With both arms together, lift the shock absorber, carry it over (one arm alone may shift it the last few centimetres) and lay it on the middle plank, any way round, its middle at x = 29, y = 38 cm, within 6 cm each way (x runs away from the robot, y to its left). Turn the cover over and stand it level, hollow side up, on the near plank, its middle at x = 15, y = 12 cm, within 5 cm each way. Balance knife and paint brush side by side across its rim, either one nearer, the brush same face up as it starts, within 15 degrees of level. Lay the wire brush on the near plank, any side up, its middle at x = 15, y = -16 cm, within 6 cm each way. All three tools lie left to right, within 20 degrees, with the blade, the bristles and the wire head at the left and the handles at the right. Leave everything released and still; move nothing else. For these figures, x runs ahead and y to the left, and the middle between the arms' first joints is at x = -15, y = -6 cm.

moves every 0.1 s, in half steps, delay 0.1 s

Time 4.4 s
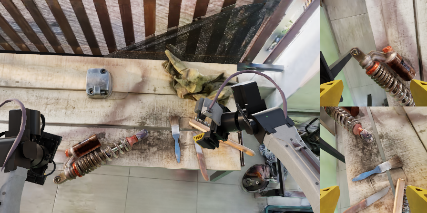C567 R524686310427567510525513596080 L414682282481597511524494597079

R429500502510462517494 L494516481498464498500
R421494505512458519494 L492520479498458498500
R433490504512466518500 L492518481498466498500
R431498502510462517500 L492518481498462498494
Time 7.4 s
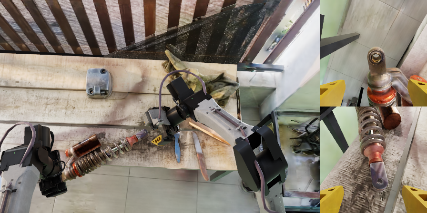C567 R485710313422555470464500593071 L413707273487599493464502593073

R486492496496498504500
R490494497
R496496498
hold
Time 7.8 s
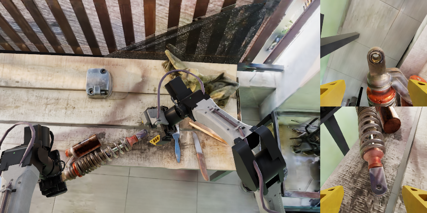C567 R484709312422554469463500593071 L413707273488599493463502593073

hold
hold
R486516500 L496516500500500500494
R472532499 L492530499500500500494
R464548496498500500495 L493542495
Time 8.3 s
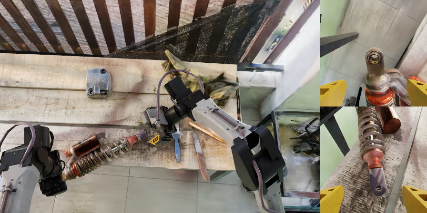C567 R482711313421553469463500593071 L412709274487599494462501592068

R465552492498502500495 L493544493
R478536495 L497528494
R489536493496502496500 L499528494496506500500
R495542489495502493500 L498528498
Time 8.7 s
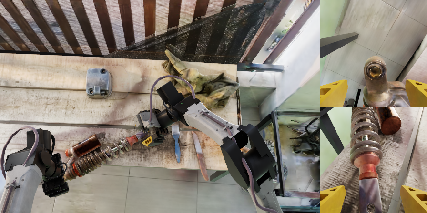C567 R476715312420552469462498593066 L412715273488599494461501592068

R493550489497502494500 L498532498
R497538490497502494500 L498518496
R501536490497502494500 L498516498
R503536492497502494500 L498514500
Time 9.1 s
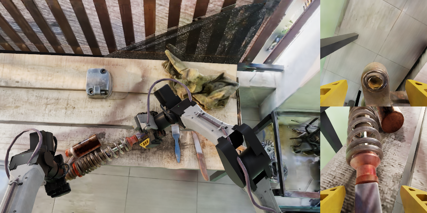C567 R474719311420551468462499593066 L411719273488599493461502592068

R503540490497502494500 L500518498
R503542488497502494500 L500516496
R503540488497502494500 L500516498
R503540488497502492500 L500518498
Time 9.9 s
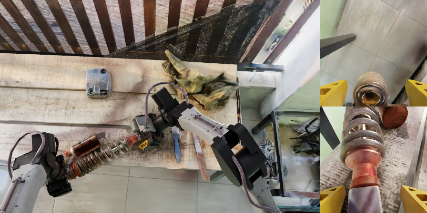C567 R472723311420551468462499592066 L410723273487599494461500592068

R511526493499502492500 L507506495496506498500
R511526493499502492500 L507506495498506498500
R511526493499502492500 L507506495498504498500
R511524493499502492500 L507504493496504498500
R511524493499502494500 L507504495496506498500
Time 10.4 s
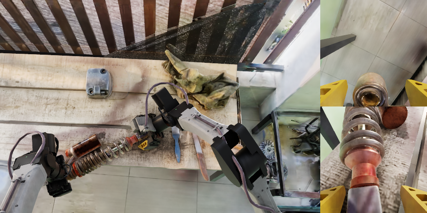C567 R473723311420551468462499593066 L410724273486599494461500592068

R509522493499502494500 L507504495496506498500
R507518495 L507504495496506498500
R506516497 L507504495496506498500
R506516497 L507504495496506498500
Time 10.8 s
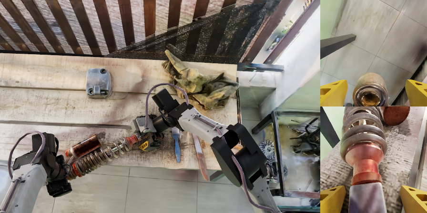C567 R473724310421552468462500593066 L410724273486599494461500592068

R506516497 L507504495498504498500
R506516497 L505504494
R506514497 L505502494
R504514496 L504502496
R506512497 L504502496
R506512497 L504502496
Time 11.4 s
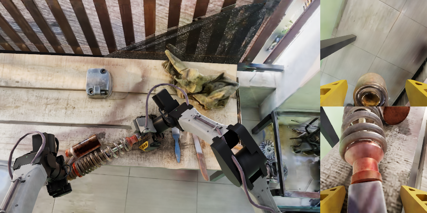C567 R473724310421552468462500593066 L410724273486599494461500592068

R506512497 L504502496
R506512497 L504502496
R506512497 L504502496
R506512497 L504502496
R506512497498502496460 L504502496498504498460
R506512497498502496460 L504502496498504498460
R506512497499502494460 L505500494498504498460
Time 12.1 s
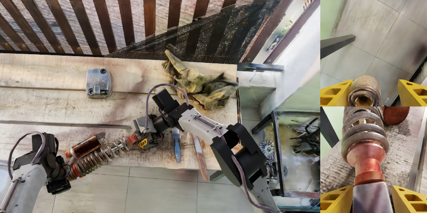C567 R473724309420550467462500592028 L410724273486599493459500591033

R506510501501502494472 L506498503500506498468
R504512504501504492476 L506498503500510498470
R504512504501504492476 L506498503498510498470
R504512504501504492476 L506498503500510498470
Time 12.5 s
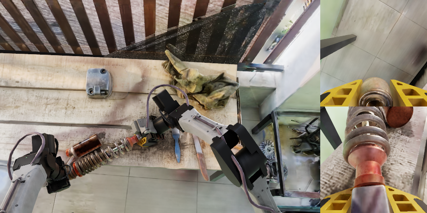C567 R473724309420550466461500592025 L410724272486599493458500591031

R504484504502504496490 L506478503502510498490
R504458504506504499490 L506458503506510501490
R504432504508504501490 L505440507510510501490
R501406512512506503490 L500424516516510504490
R490390531517512508490 L489416545524514505490
R479372546523516513490 L480410570528518505490
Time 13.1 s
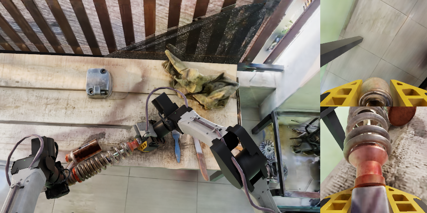C567 R474724304422550461458506591024 L411721267486598488458505590031

R467370557523524513490 L465414597530524503490
R455376559521528512490 L453422607528528503490
R462390554515526510490 L459436594522526503490
R458398551513526508490 L459446592518528502490
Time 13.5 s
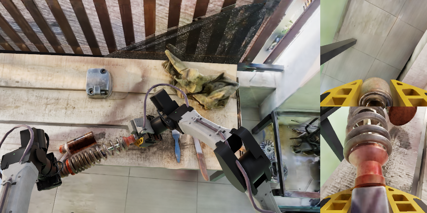C567 R471718307419549468464501593024 L405715275483598493463500593031

R451398555513528510490 L452446599518530502490
R440394564515532512490 L442442614522532503490
R449396559517528512490 L457444596522528503490
R445398556515526512490 L457446594522526503490
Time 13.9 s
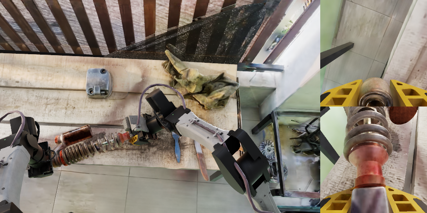C567 R466717311417551477474502597024 L397714285483598494473501596031

R441402556513526514490 L455446595520528502490
R432400563514530516490 L445444608520530502490
R441402560514526516490 L457444592520526504490
R441404556514526516490 L457446590520526504490
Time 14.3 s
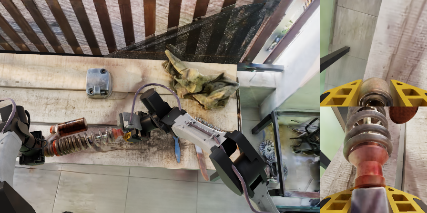C567 R461716313416552483482502598024 L391713294483598496481501598031

R437404557512526516490 L453446593518526504490
R430404562514530516490 L443442606518530504490
R441402556514526518490 L457442590518526504490
R441400556514524518490 L458438586520526504490
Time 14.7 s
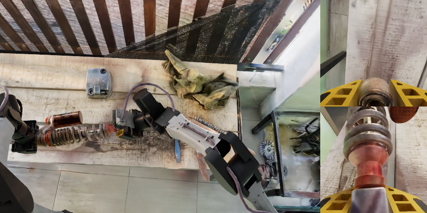C567 R454716317416553492492502600024 L382713305483598497492501600031

R439398557514526518490 L453436589518526504490
R432396563514528518490 L446434602518530504490
R447398556516526518490 L460436586520526504490
R447400556516526518490 L460436586520526504490
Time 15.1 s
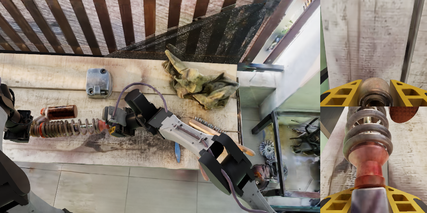C567 R449716319416554498499503600024 L376713313483598498499502600031

R445400558516526520490 L455434589517526506490
R440400566516528520490 L448434599519528506490
R446412566516528518490 L448444599519528506490
R448422566516526516490 L451450595518526504490
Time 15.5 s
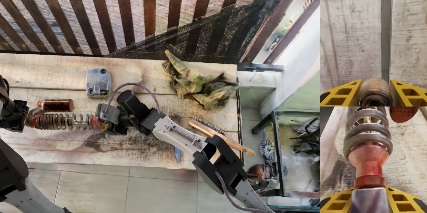C567 R442717323416554505508503600024 L369714323483598499508502600031

R460442568515522514490 L462464584516522504490
R470460567517518514490 L471474573516518504490
R481470562515512512490 L481480558514514502490
R485472559515510512490 L486476551514512502490
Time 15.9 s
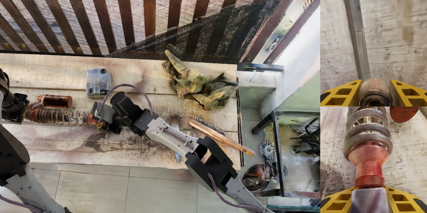C567 R438723326417555510515505599024 L365721331484599498514504599031

R488454555517510512490 L489460547516512504490
R492464551515508510490 L491462541514510504490
R494476550513508508490 L496472538512510501490
R496484548511508507490 L496480534510510501490
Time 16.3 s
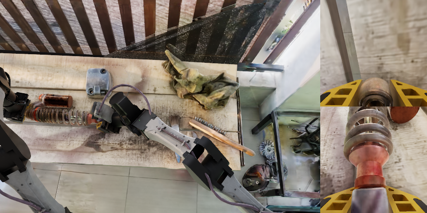C567 R436725328417555511516504599024 L363724334485599499515504599031

R499488546511508505490 L501484530508510501490
R501494542510508503490 L503490529506510501490
R503500541508508503490 L505496527506510499490
R506506539506508501490 L505502525504510498490
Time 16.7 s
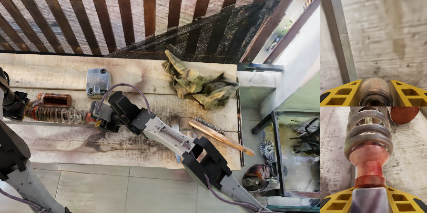C567 R435725329417554511515503599024 L362724335485599500514502599030

R508512539506510501490 L507506523502510498490
R508518537504510500490 L510512521500510498490
R510520537504510500490 L510512521500510498490
R510518537504510500490 L510512519500510498490
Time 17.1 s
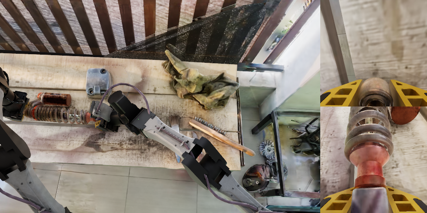C567 R434725329417554511515502599024 L362724335485599500514502599030

R510520535502510498490 L510512517500510498490
R510520535502510498490 L510512517500510498490
R510518535502510500490 L512512516498510498490
R512518534502510500490 L513512514498510498490
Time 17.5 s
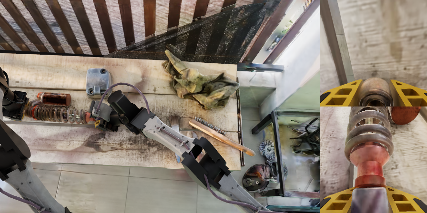C567 R434725330417554511515502599024 L361724336485599501514501599030

R512520534502510500490 L512512516500512498490
R512520534502510498490 L512512518500512498490
R512520534502510498490 L513512514498510498490
R512520534502510500490 L513512514498510498490
R512518534502510500490 L514512516498512498490
R512520534502510498490 L512512516498512498490
R512520534502510498490 L512512516498510498490
R512520534502510500490 L512512516500510498490
R512518534502510500490 L512512518500510498490
R512520534502510498490 L513512514498510498490
R512520534502510498490 L512512516498512498490
R512518534502510500490 L512512516498512498490
R512518534502510500490 L512512516498510498490
R512520534502510498490 L512512516500510498490
R512520534502510498490 L512512518500512498490
R512518534502510500490 L513512514498512498490
R512518534502510500490 L513512514498510498490
R512520534502510498490 L513512514498510498490
R512520534502510498490 L512512516498512498490
R512518534502510500490 L512512516498512498490
R512518534502510500529 L512512516498510498533
R512520534502510498529 L512512518500512498533
R512520532502510498522 L512510518500510498526
R515520528500508498500 L512506516500506498500
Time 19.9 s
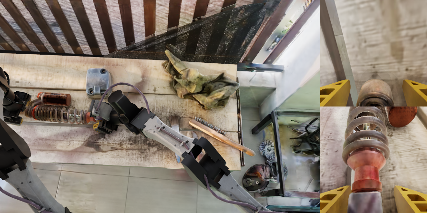C567 R434725331416553513516501599051 L362725336485599500517503599062

R515522526500508496500 L512504516500506498500
R515522526500508496500 L512504518502506498500
R538484520500508496500 L510458519510506503500
R558448517500508496500 L510412517517506508500
R579420513496508498500 L516378520523508511500
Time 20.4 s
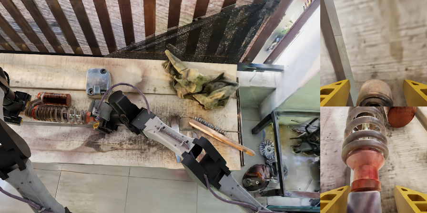C567 R435725330416553514516501599051 L362725336485599500517503598062

R581388515496506504500 L522346523529512513500
R572368518493506511500 L529348526528518515500
R563348515490506519500 L536370522522524515500
R535362510493502521500 L527416513513518512533
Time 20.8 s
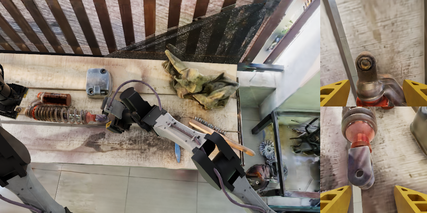C567 R448721331421560514522507597051 L366709338482598511524493597062

R530370501487502525500 L541444515509526509533
R537382496477502526500 L555456514505534509515
R549384496467506528500 L570452522507544509500
R552374502464508532500 L577442531511550511500
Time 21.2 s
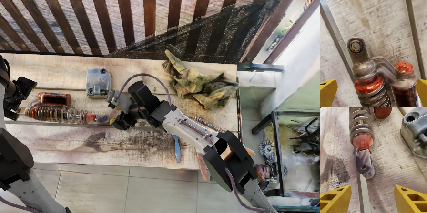C567 R456713330418557510527522594051 L376706339483598513542495591093

R552366502464508534500 L577438531513550512500
R549364498464508536500 L575442529513552512500
R549368494464506536500 L573446527511552509500
R551372492462506534500 L574448525511552509500
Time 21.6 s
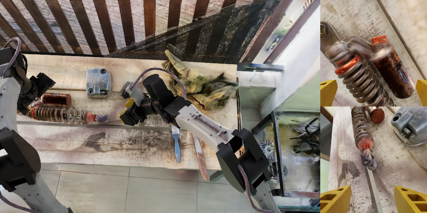C567 R463705331414550506531542585051 L388704343486597518562495578093

R553376492460506534500 L575448527511552509500
R553376492462506534500 L577448527511552509500
R553376490460506534500 L577446529511552509500
R556378486460506532500 L577446527511552507500
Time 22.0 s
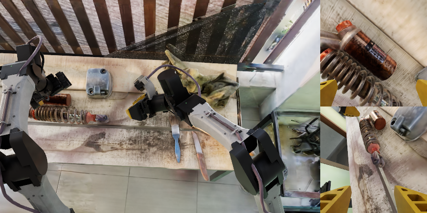C567 R472696330408540503531566568051 L402703346490597521584497555093

R558380487460506532500 L577444529511552507500
R558380487460504530500 L577442529511552507500
R560384487460504530495 L578438537515552508500
R560386487460504530495 L578440541515552506500
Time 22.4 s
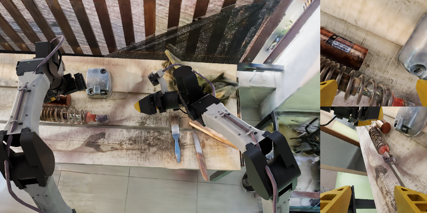C567 R479689330405531502528581551050 L414702348494598521594499533093

R560388483460506530500 L574454539513548506500
R560390483459504527500 L568468538511544505500
R544408483471502521500 L543482529508530503500
R542412485476500519500 L533494528506522503500
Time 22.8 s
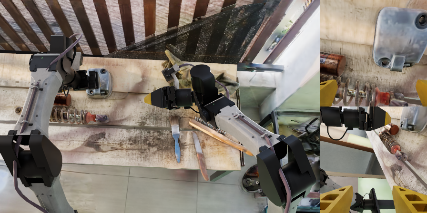C567 R487681330402521503520593530047 L426698351498597526600500508093

R542416485478500520500 L525496529506516503500
R544416485480502520500 L527494531508514501500
R536422488488500515500 L521488527510510501500
R532426486490498513500 L515490528510504501500
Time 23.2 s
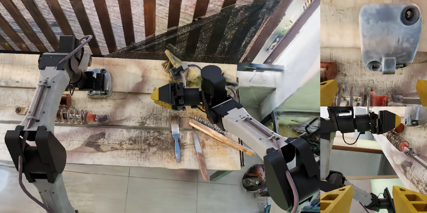C567 R491676329401514504515598515047 L430701352500597523600500499093

R530428485494498513500 L509492527510502501500
R532430488497500512500 L509498525508500501500
R529430489497500512500 L507500525508500501500
R529428489501500512500 L507502523508500501500
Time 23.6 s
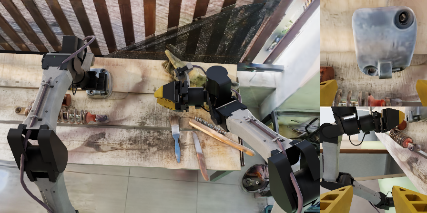C567 R494674329401512504512599504047 L432703354500597525600500496093

R530430487501498512500 L508504521508498501500
R530432487501498512500 L506508517
R523436489505498511500 L507508511
R519442488507498507500 L503504510
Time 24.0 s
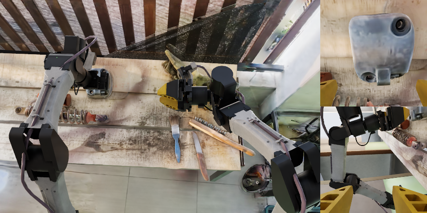C567 R496671329401509505509600499047 L433704356501596527600500496093

R516444488511496507500 L501500510
R516444488513496508500 L501500510
R516444488513496506500 L501498510
R516446488515498506500 L501498510
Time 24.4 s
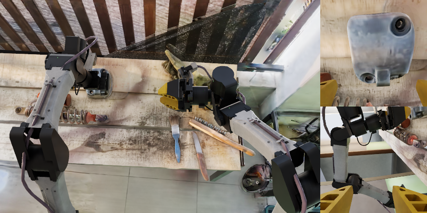C567 R496671329401509505509600496047 L433704356501596527600500496093

R515444490515498506500 L501498510
R515444490517498508500 L501498510
R515444490517498508500 L501498510
R515444490515498506500 L501498510
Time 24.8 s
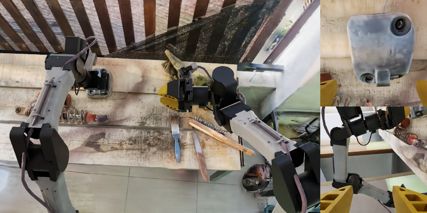C567 R496671328400509505508600497047 L433704356501596527600500496093

R515446490515498506500 L501498508
R515444490515498506500 L501494508
R515444490515498506500 L499492506
R515444490515498506500 L499492506
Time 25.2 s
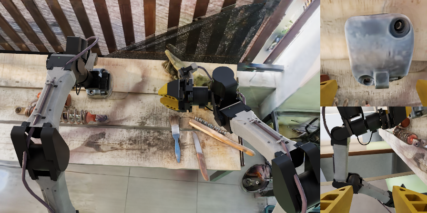C567 R496671328401509505509600496047 L433705356501596527600500496093

R515444490517498506500 L499492506
R515444492517498506500 L499492506
R515444492517498506500 L499492506
R515444492517498506500 L499492506
R515444492517498506500 L499492506
R515444492517498506500 L499492506
R513450491515498506500 L499492506
R507466495511498505500 L499492506
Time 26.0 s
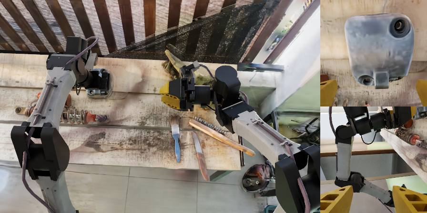C567 R497667328400507505507600499047 L433705356501596527600500496093

R502486498506498503500 L499492506
R500496500 L499492506
L499492506
L500492504
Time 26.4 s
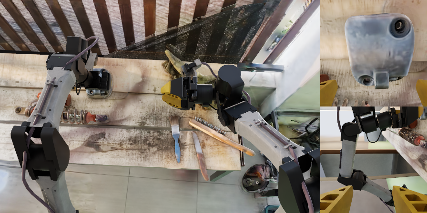C567 R498665327400506505506600502047 L433705357501596527600500497093

L499498506
L501504508502502500500
L501508508
L503512506
L503512506
L503510506
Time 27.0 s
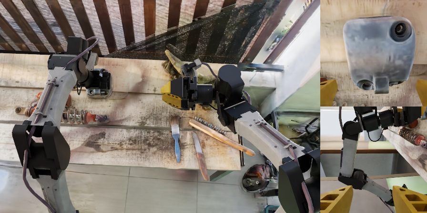C567 R498664327400506504506600503047 L434706358501596528600500497093

L502514504
L502518502
L502516502
L500520500
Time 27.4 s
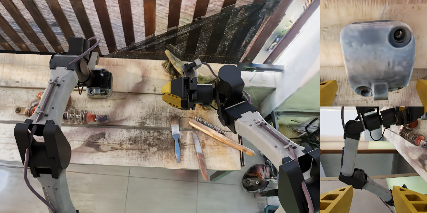C567 R498664327400506504506600503047 L434708359501596529600500496093

L500524498
L498524498
L499526494
L499530494
